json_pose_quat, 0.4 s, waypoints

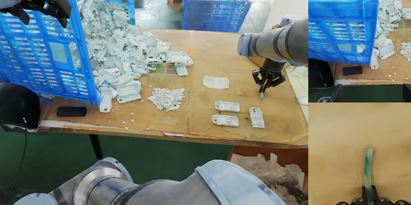R 687 -383 16, -1 1 -100, -17 -99 0, 10. L 371 308 441, 49 3 -87, 0 -100 -3, 88. Camera -119 2 714, 69 7 -72, 11 -99 1
{"right": {"position": [0.687, -0.383, 0.016], "rotation": [0.003, -0.996, 0.086, 0.004], "gripper": 0.010}, "left": {"position": [0.371, 0.308, 0.441], "rotation": [0.015, -0.967, 0.003, -0.255], "gripper": 0.088}}

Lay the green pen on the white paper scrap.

{"right": {"position": [0.693, -0.360, 0.054], "rotation": [0.003, -0.996, 0.086, 0.002], "gripper": 0.000}}
